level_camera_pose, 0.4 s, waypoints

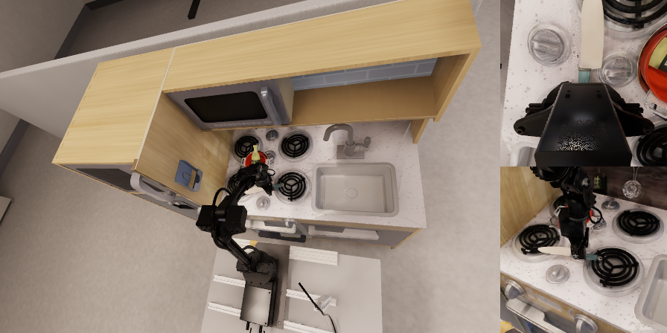R -216 830 316, 0 100 1, -18 -1 98, 32. Camera 940, -30 86 42, 94 33 0
R446708329500600501482499598032

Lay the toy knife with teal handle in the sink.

R446711329499600500483500599000
